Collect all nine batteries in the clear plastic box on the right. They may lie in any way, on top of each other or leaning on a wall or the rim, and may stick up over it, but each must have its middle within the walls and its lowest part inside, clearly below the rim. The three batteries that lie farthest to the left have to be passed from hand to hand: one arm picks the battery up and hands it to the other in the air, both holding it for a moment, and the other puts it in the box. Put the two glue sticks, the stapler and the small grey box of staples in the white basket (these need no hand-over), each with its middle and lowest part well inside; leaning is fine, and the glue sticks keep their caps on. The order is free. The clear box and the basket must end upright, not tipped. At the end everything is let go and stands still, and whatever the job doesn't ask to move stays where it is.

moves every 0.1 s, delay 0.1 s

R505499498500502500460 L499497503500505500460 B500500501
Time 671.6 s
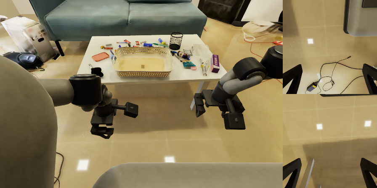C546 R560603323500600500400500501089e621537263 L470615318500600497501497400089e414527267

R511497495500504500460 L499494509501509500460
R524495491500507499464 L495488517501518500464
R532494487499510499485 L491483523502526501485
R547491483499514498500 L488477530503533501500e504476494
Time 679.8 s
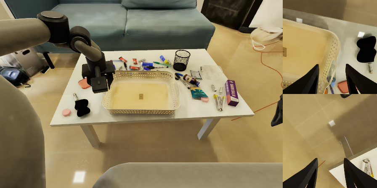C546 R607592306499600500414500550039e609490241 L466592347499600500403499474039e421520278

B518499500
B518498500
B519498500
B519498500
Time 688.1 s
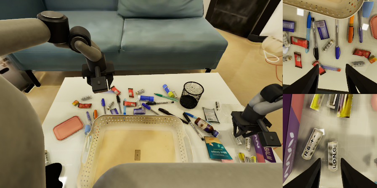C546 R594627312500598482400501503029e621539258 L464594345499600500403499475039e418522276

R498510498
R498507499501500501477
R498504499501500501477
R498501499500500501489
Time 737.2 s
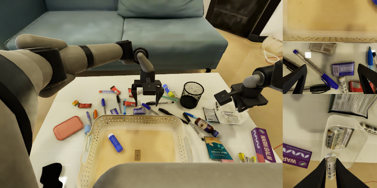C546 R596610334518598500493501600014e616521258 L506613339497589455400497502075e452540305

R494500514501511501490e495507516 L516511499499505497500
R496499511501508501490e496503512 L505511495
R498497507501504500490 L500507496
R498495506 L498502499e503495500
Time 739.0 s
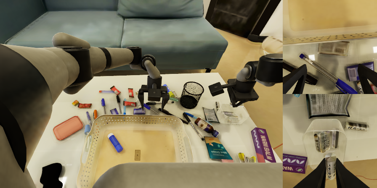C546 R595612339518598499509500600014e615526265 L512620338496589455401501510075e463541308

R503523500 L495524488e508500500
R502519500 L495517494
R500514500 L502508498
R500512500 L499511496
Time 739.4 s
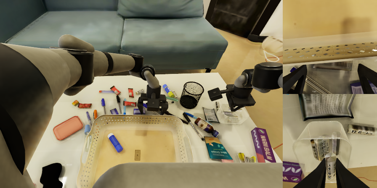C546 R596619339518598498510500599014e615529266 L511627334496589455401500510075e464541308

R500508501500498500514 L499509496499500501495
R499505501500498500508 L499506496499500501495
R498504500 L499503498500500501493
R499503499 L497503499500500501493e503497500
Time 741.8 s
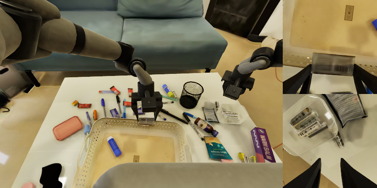C546 R593610353504600500413504549029e613533274 L503611318504589454400500492059e450517298

R493509511499477504500 L489506483501494501490
R493515508500482503500 L491506484500495500490
R494517504500490502500e495523509 L493504490500496500490
R497516501e498518503 L494503492
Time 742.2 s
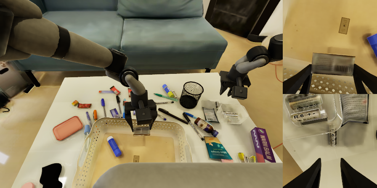C546 R592614356501600501403500526029e610540281 L499613312507589454401500486059e445515295

R500510498 L498501497
R500504499
hold
hold
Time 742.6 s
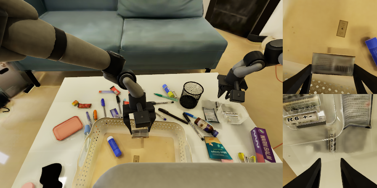C546 R591618356500600500403500525029e609544281 L499614311507588454401500485059e444514294

R499498501
R499498501
hold
hold
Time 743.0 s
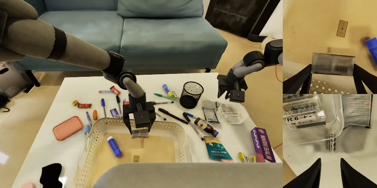C546 R591618356500600500403500525029e609544281 L498614311507589454401499484059e444515294

R499506500 L500506497500500500506
R499512500 L500511494
R497520501500498500500 L502520488
R496527500 L502528483
R496524499 L503526484
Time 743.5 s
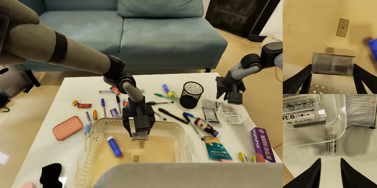C546 R591623357501600501403501523029e608548282 L498620309507589456401499483060e444516294

R498519498 L505520487
R499513499 L505513491
R499510500 L503510492
R499507499499500501495 L502507494500500500514
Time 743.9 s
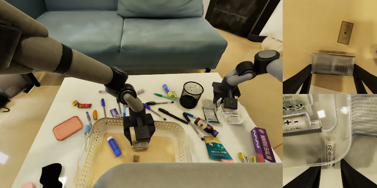C546 R591629356501600501403501523029e607552283 L499626306507589455401499483060e444520296

R500503499499500501495 L502504496500500500514
R500500500500500501493 L502502497499501499510
R500499501501500500493 L501501497
R500500501500500500493 L501501497
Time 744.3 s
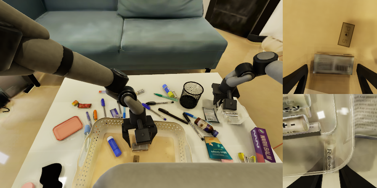C546 R591630356500600500403500523021e607553283 L499627305507589455401499483072e444520296

R500501500500500500493 L501500498
R501500500500500500493
R501499500500500500494
R500500500500500500495
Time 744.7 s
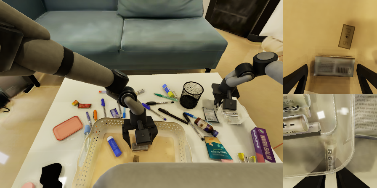C546 R591630356500600500403500523014e607553283 L499627304507589455401500484072e444521296

R500500500500500500495
R500500500500500500507
R500492500500500500490 L499495503
R500484500 L499489506
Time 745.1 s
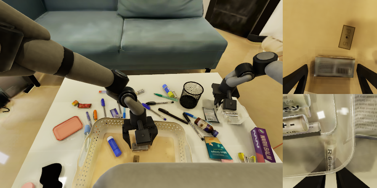C546 R590630356500600500403500523014e607552283 L499627304507589454401500484072e444520296

R507467500500505500490 L494475514501498502500
R514452502501510499490 L490464520502497503500
R529455500501525498490 L471460519508489506478
R538466496501538497490 L453463511511482510478
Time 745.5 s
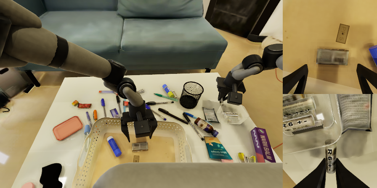C546 R593615357497600501408497539014e611542278 L496616309507590458402498480063e441512289

R532483484499543497490 L438467503513476512488
R519493475498542498490 L436469504515473511500
R508496472499541499490 L439470502516473509500e468477425
R504495473500541499490 L442471503516473508500e470489424
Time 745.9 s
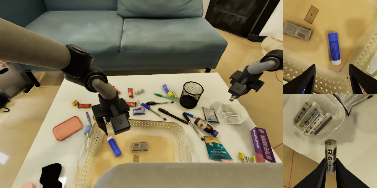C546 R600612349500600500447500585014e616529267 L472605309504597477416491447049e432499267

R503493477500537499490 L447476500513476506500
R501495479500533500490 L451479499512479505500
R498497483500526500490 L462482499510484504500
R498499485500521500490 L469484500508486503500e489511456
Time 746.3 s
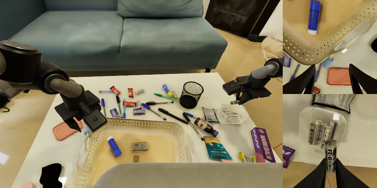C546 R600610340500600500491500600014e617522260 L453597309501600494434496425049e424498244

R499498490500515500490 L478489500505490502500e490512469
R499499491500512500490 L484494497503492500500
R500499495500506500490 L491499496501495500500
R499500497 L497499498
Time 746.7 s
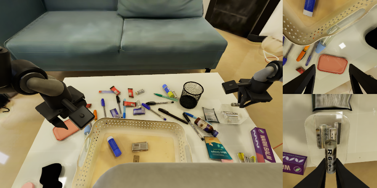C546 R600610337500600500508500600014e617520258 L447594309501600500441500419049e422500235

L498499499
hold
L499498500
L498499500
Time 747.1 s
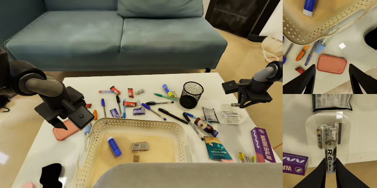C546 R600610337500600500508500600014e617520258 L447594309501600500442501419049e421501234

L499499499
hold
hold
hold
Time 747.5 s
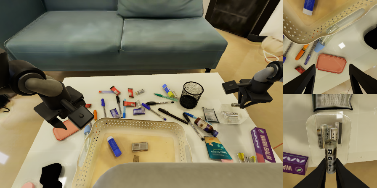C546 R600610337500600500508500600014e617520258 L447594309500600500442500418049e421501234

hold
R500502500 L507501501499499500475
R500505499500499500490 L514502503499497500475
R499511499500497500490 L532504506500494500486
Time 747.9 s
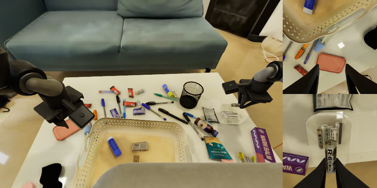C546 R600610337500600500508500600014e617520258 L448594309500600500445500416023e422500236

R499515500500496500490 L545506509500492500500
R500519499 L561508513500491499500
R500520499 L568510515500489499500e508500566
R499518500 L575512513499489499500e514507577
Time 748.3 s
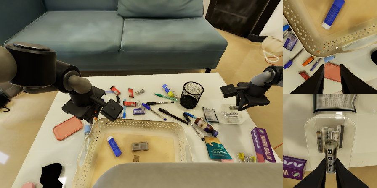C546 R600616336500600500505500600014e617522259 L468596314498600500461500408023e425499253

R500514501 L575514511499488499500
R500512501 L574515510499488499500
R500511501 L575514510499489499500
R500509501 L565514510499489499500
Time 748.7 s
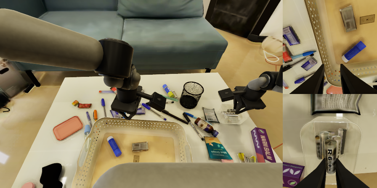C546 R599620337500600500504500600014e617524260 L496600319499600499480499402023e435506281

R501507501 L558512510499490499500
R501505501500499499514 L543516506499493499500
R501504501500499499509 L533521504500496499500
R500504500500499500507 L517521500
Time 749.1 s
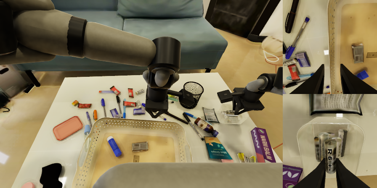C546 R599621337500600500504500600023e617525260 L513606322499600499491499400023e446518298

R500503499 L508516502
R501503500 L504507503
R501503500 L503503503
R501503500 L503502502
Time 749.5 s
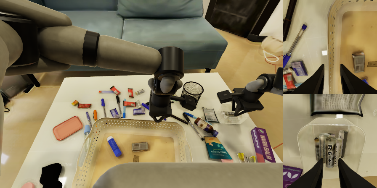C546 R599621337500600500504500600023e617526261 L514609322499600498492497400023e448523300

L502501503
L502501502
L502501502
L501501501
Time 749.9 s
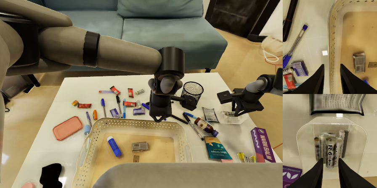C546 R600622337500600500503500600023e617526261 L515610322499600498492498400023e448523300

hold
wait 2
R500491500 L500504501
R500483500 L501508502
R498468493500496500500 L501514502
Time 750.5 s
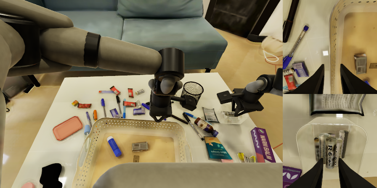C546 R599621337500600500503500600023e617523259 L515611323499600499492499400023e448524301

R498455486500492500500 L502517501
R496466463500477499527 L501516502
R494484442499465499527 L501512504500499499500
R493500429498460499516 L501505507
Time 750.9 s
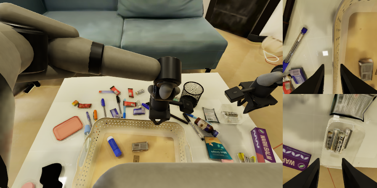C546 R595608324499600501470499595047e615513248 L514617324499600499493499400024e449527302

R495500432500461499500 L501501507e504495501
R494500435501461499500 L501499507500498500500e505493501
R492501434500461499500 L500498507
R493500442500465499500 L500498509500498500500
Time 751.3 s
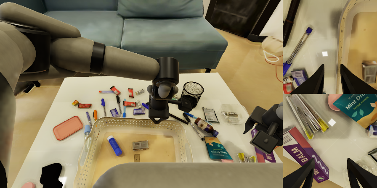C546 R591610296500600500422500562048e610503234 L515618327500600499495499400024e450527302

R493499449500469500500 L500498509
R496506466501478500500 L500498508500498500500
R497514476500485500500e499506490 L501498507
R498516491501493499500e505511497 L501498507500498499500
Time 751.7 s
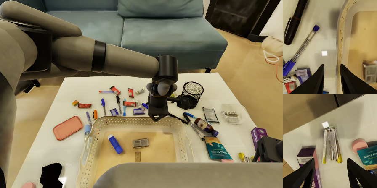C546 R589614279499600499405500532048e606499227 L514618329499600499497499400024e451527302

R499512502502497499500 L501497508
R501505509 L501497506
R501502503 L500498503
L501498501
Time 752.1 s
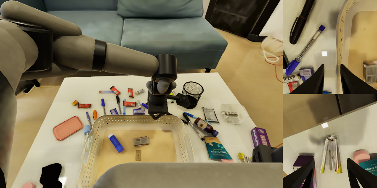C546 R589617279500600500404500529048e607502227 L514618331500600499498499400024e451527302

R500500502 L501498501
R500499503 L501498501
L501498501
L501498501
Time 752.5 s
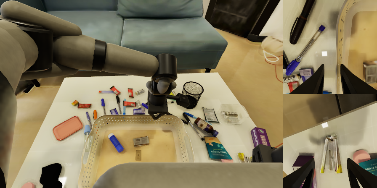C546 R589617279500600500404500530048e607502227 L514618331500600499498499400024e451527302

hold
hold
hold
R500503500 L500492500
R500506500 L500485499
